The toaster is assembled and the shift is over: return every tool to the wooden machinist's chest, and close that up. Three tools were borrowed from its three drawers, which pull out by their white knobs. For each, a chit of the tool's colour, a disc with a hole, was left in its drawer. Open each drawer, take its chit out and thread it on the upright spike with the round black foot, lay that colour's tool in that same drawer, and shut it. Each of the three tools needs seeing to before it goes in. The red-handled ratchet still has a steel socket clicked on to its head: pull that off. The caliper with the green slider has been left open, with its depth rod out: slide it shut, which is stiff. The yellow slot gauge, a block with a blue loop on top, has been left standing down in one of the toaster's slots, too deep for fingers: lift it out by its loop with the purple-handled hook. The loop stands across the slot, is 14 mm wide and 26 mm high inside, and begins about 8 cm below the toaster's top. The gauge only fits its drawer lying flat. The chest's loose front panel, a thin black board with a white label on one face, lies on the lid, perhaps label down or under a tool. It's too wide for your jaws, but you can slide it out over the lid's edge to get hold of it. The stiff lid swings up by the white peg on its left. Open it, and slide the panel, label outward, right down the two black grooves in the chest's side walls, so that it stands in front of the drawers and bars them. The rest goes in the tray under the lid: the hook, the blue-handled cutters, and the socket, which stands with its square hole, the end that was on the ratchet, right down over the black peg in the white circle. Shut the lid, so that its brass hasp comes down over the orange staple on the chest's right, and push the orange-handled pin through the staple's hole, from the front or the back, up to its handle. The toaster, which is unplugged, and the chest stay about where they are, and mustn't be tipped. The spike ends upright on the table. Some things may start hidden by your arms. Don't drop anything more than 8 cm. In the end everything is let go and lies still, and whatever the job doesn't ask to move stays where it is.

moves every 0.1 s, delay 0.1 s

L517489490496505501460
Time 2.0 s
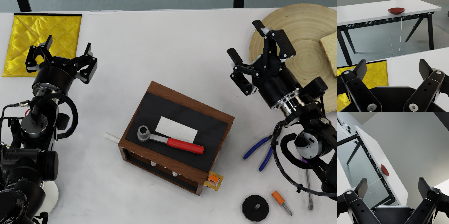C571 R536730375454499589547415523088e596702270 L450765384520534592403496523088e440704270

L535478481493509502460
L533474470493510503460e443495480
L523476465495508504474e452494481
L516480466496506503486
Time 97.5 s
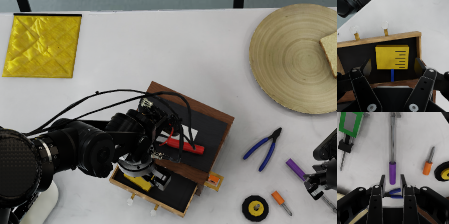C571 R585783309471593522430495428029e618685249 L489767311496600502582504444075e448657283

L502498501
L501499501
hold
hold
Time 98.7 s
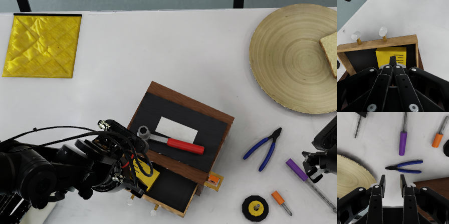C571 R581768320470588537432507427029e620679247 L485763307521596517580493441000e426655277

R494474515508500500500 L489499490504498490500
R494474515508500500500 L489499491504498490500
R493471516510500500500 L489498490506499488500
R494473515509500500500 L489500490504498490500
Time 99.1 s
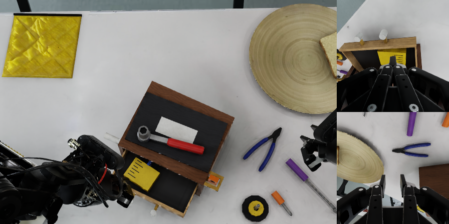C571 R577755328470581550431517429029e620677246 L481761304539588528578485439000e413657270

R497487507504500500500 L489500489505497488500
R500496503 L489499488508497485500
L487502484507495485500
L489503484507494485500
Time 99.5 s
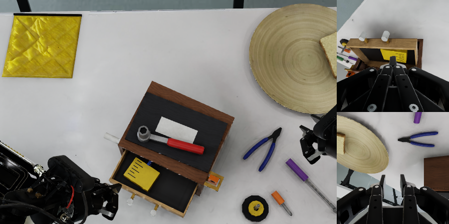C571 R577752329470580552431520430029e621676245 L478759301552577538576479438000e405661263

L494506481507492486500
L497510480506490487500
L508516476503489495500
L519521474502487502500e506546497
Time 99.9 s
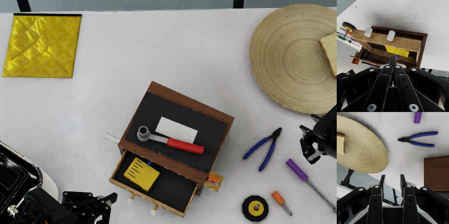C571 R577752329470580552431520430029e621676245 L476760296559560554579473444000e400671257

L521511478500493500500e502535492
L510516478495499506500
L504517487498501515500
L504512493500505516500e507508505
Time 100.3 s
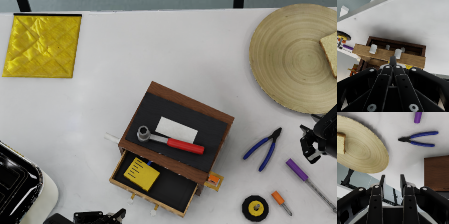C571 R577752330470580552431520430029e621676245 L480766289548565559585482451000e402682257

L500511495500508516500e504503503
L493513503500505515500
L498509513500505512500
L509505525501503506500
